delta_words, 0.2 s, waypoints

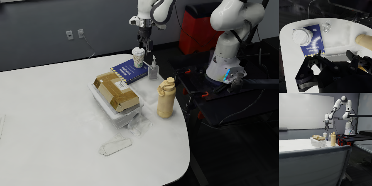R 29 682 1043, -1 100 -5, 46 -4 -89, 88. Camera 935, 0 70 71, 100 0 0

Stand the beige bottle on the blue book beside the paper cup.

R right 36 up 19 near 42 tipaway 3 tipright 1
